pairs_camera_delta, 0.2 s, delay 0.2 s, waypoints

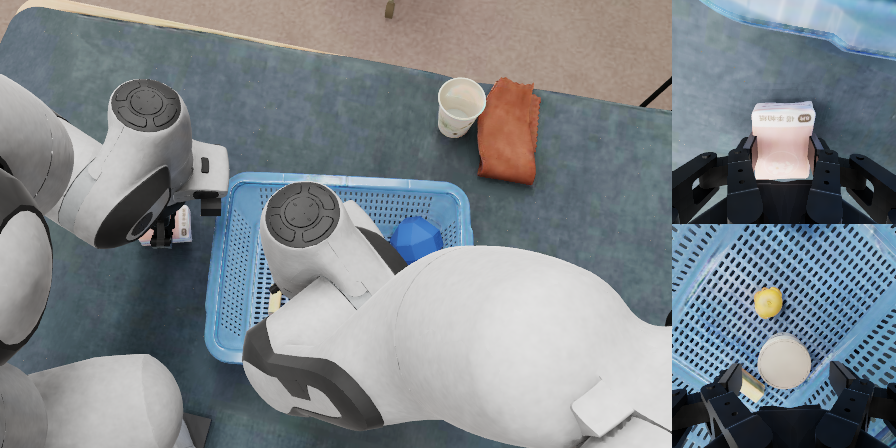R -30 102 935, 0 34 94, 61 75 -27, 77. L -249 -5 1004, -17 36 92, 7 93 -35, 42. Camera 989, 0 -34 -94

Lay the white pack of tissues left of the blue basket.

R: position x=+0 y=+12 z=+40 rotation rx=+0.0 ry=-0.2 rz=+0.1 grip=-16 | L: position x=+0 y=+5 z=+19 rotation rx=+0.1 ry=+0.2 rz=+0.5 grip=-33
